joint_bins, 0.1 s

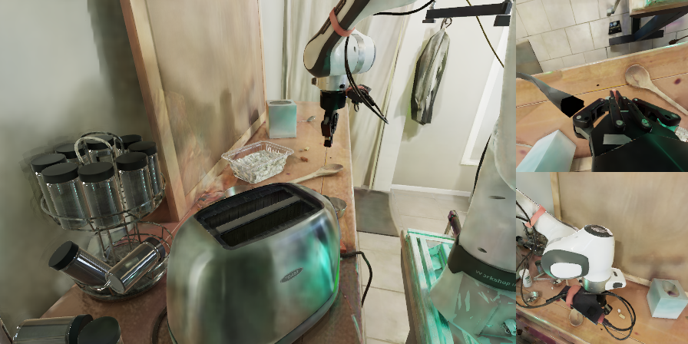R joints -16 9 -36 -127 6 134 -47, 332 -425 68, -2 0 -100, 14 99 0, 9. Camera 262 518 405, 28 -86 -43, -95 -31 -2

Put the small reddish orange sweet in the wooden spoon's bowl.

128 125 129 124 125 130 138 0
